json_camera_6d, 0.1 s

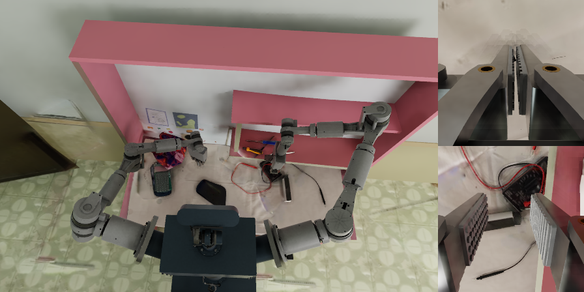R 261 95 1305, 2 36 93, 13 -93 35, 34. L -110 98 1541, 0 46 89, 89 41 -21, 2. Camera 1438, 0 -47 -89
{"right": {"position": [0.261, 0.095, 1.305], "rotation": [-0.991, -0.115, 0.069, 0.132, -0.927, 0.352], "gripper": 0.034}, "left": {"position": [-0.110, 0.098, 1.541], "rotation": [0.459, -0.789, 0.409, 0.889, 0.407, -0.211], "gripper": 0.002}}

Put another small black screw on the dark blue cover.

{"right": {"position": [0.261, 0.095, 1.305], "rotation": [-0.991, -0.115, 0.069, 0.132, -0.926, 0.354], "gripper": 0.036}, "left": {"position": [-0.098, 0.109, 1.517], "rotation": [0.522, -0.756, 0.395, 0.853, 0.463, -0.241], "gripper": 0.000}}
